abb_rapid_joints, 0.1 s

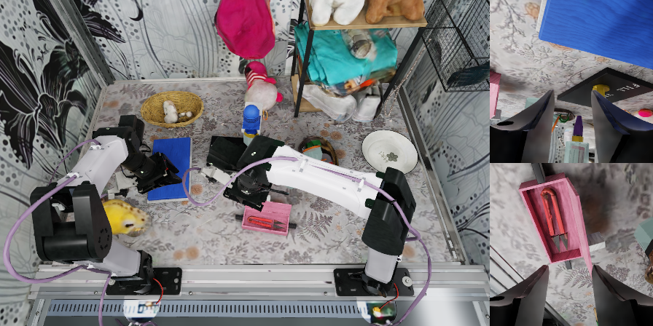R joints 61 107 96 -70 4 -8, 186 -5 133, 14 11 -98, 92 -37 9, 40. L joints 2 89 61 -61 17 -111, 280 241 90, 4 -27 -96, 91 40 -7, 34. Camera -117 6 852, 50 3 -86, 1 -100 -3
T_ROB_R: MoveAbsJ [60.5,106.8,96.3,-69.7,3.8,-7.9], vmax, fine, tool0;
T_ROB_R: g_MoveTo 40.2;
T_ROB_L: MoveAbsJ [2.3,89.3,60.9,-60.9,16.9,-111.3], vmax, fine, tool0;
T_ROB_L: g_MoveTo 33.7;

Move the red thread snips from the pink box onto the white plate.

T_ROB_R: MoveAbsJ [60.3,108.1,89.3,-61.2,-3.0,-13.6], vmax, fine, tool0;
T_ROB_R: g_MoveTo 40.4;
T_ROB_L: MoveAbsJ [2.8,90.0,63.8,-58.7,16.0,-113.4], vmax, fine, tool0;
T_ROB_L: g_MoveTo 33.9;
